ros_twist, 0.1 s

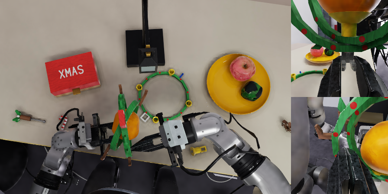R 167 11 215, -45 89 -8, 89 45 -1, 0. L 209 47 137, 32 -91 26, -95 -32 1, 16. Camera 136 -17 828, 23 5 -97, 19 -98 0

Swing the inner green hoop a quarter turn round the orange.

right_twist: {linear: {x: 0.016, y: -0.047, z: 0.005}, angular: {x: -0.27, y: -0.37, z: 0.06}}
right_gripper: {position: 0.000}
left_twist: {linear: {x: 0.022, y: 0.034, z: 0.001}, angular: {x: 0.00, y: -0.02, z: 0.30}}
left_gripper: {position: 0.000}
